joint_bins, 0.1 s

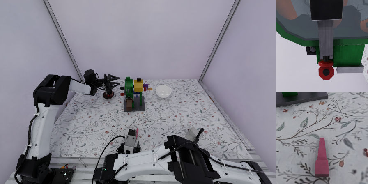R joints 89 155 124 -82 62 116, 151 41 38, 87 -18 -46, -21 -98 0, 47. L joints -9 140 90 53 71 89, 526 162 166, 18 -98 1, 2 0 -100, 45. Camera -74 2 598, 74 3 -67, 2 -100 -2

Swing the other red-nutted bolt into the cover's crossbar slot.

128 128 128 128 128 128 129 128 128 128 128 128 128 121
